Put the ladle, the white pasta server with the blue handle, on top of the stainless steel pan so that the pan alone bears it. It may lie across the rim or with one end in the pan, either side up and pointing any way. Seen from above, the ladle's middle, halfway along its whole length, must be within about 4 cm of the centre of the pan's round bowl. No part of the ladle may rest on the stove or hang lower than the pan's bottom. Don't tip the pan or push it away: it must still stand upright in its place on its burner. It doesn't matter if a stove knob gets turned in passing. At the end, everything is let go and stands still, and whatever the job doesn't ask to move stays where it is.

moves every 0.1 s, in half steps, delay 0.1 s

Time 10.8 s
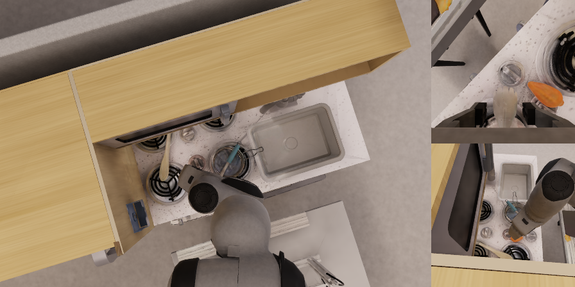C586 R506826243510599508412505547048e514676203

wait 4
R500482500504500501500
R500466500506500502500
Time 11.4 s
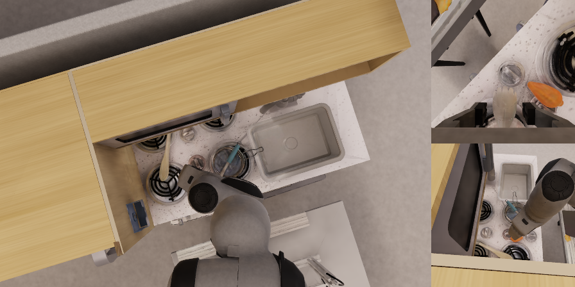C586 R506826243510599509412505547048e514676202

R499440502512500502500
R499430504514500503500
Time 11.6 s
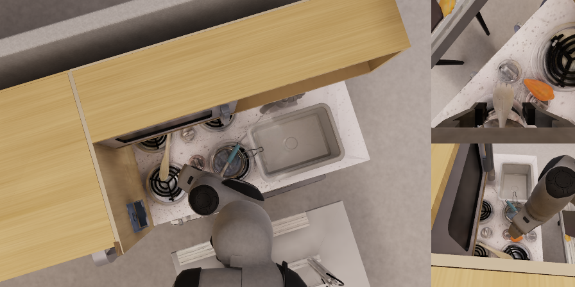C586 R506821243509599512412502547048e516673197

R494426515516500504500
R495432519513500505500
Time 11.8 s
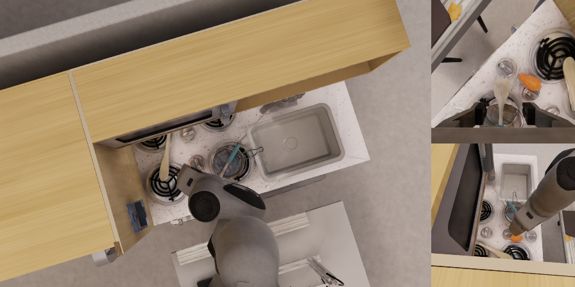C586 R505814245507598517412498547048e518670188

R496462511507500503500
R498490499
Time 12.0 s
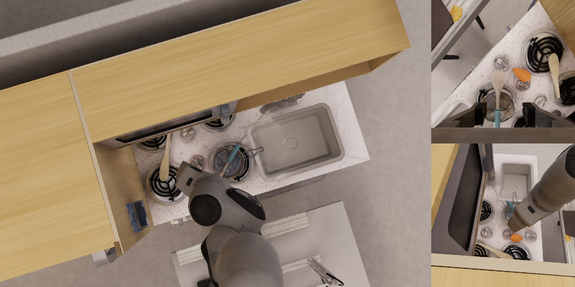C586 R505807247506597522412495547048e519667180

R500506496
hold
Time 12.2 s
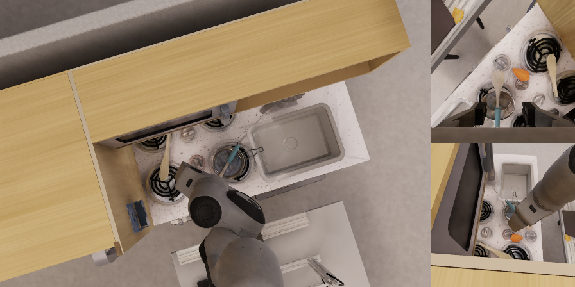C586 R505807246506597522412495547048e519667178

hold
hold
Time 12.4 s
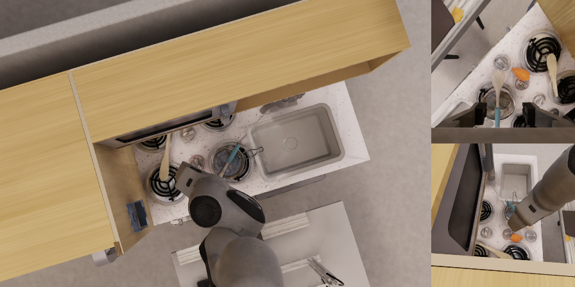C586 R505807246506597522412495547048e519667179

hold
hold
hold
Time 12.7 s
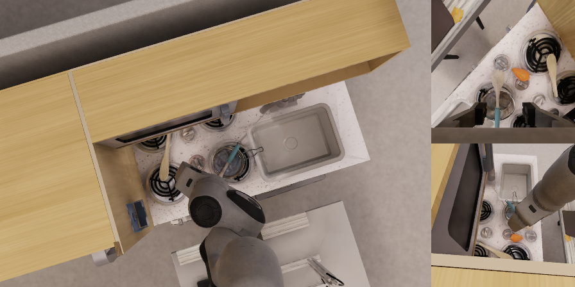C586 R505807246506597522412495547048e519667179

hold
hold
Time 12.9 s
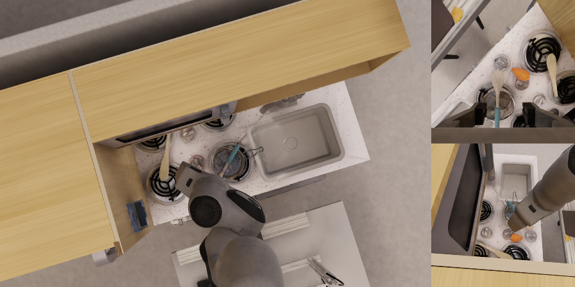C586 R505807246506597522412495547048e519667179

hold
hold
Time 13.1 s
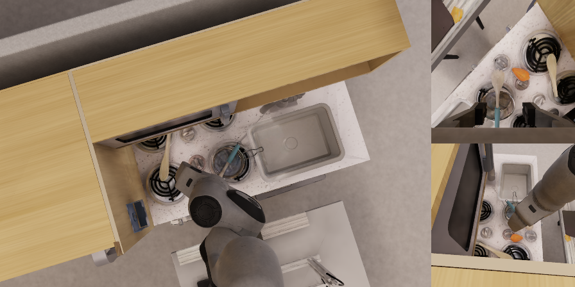C586 R505807246506597522412495547048e519667179

hold
hold
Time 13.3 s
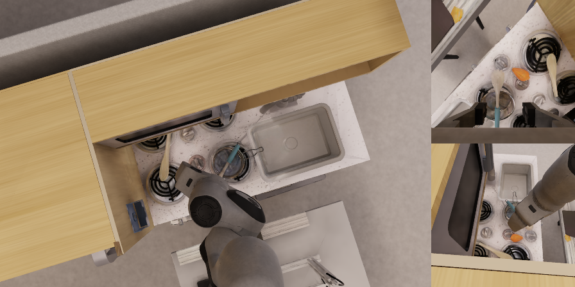C586 R505807246506597522412495547048e519667179

hold
hold
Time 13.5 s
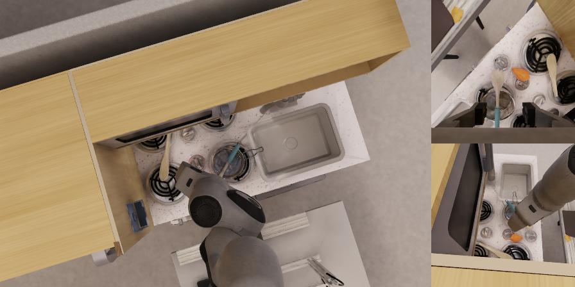C586 R505807246506597522412495547048e519667179

done
